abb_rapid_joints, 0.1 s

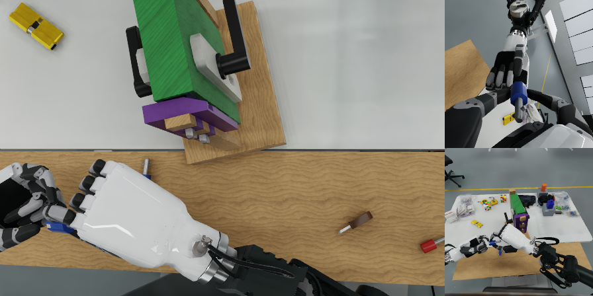R joints 24 -6 27 95 -122 -25 14, 252 130 305, -7 93 -36, 40 35 84, 17, tips -4 117 203, -4 155 208, -13 120 143, -34 125 144, -52 130 146. L joints -1 58 -40 -98 28 -31 -30, 258 161 286, -8 -89 45, 90 -26 -35, 29, tips 11 110 206, 12 161 211, 20 119 144, 41 125 145, 59 131 146. Camera 317 -162 859, 6 22 -97, 12 -97 -21
T_ROB_R: MoveAbsJ [24.5,-6.5,26.8,94.5,-122.0,-25.5,14.0], vmax, fine, tool0;
T_ROB_R: g_MoveTo 17.2;
T_ROB_R: Set_thumb [-3.5,116.9,202.9];
T_ROB_R: Set_index [-3.8,154.9,208.0];
T_ROB_R: Set_middle [-12.8,120.2,143.4];
T_ROB_R: Set_ring [-33.8,124.5,144.4];
T_ROB_R: Set_little [-51.9,130.4,146.2];
T_ROB_L: MoveAbsJ [-1.1,57.8,-39.7,-98.4,27.5,-30.6,-29.6], vmax, fine, tool0;
T_ROB_L: g_MoveTo 29.5;
T_ROB_L: Set_thumb [10.9,110.5,206.1];
T_ROB_L: Set_index [12.3,160.6,211.3];
T_ROB_L: Set_middle [20.2,119.3,144.0];
T_ROB_L: Set_ring [40.6,125.4,144.9];
T_ROB_L: Set_little [58.5,130.7,145.6];

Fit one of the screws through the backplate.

T_ROB_R: MoveAbsJ [24.4,-6.4,26.9,94.5,-122.1,-25.4,14.1], vmax, fine, tool0;
T_ROB_R: g_MoveTo 0.0;
T_ROB_R: Set_thumb [-3.5,116.0,203.1];
T_ROB_R: Set_index [-3.8,155.7,208.4];
T_ROB_L: MoveAbsJ [1.5,57.0,-42.1,-100.1,27.1,-29.7,-28.5], vmax, fine, tool0;
T_ROB_L: g_MoveTo 35.6;
T_ROB_L: Set_thumb [10.9,111.3,205.9];
T_ROB_L: Set_index [12.3,159.8,211.0];
T_ROB_L: Set_middle [20.2,119.3,143.8];
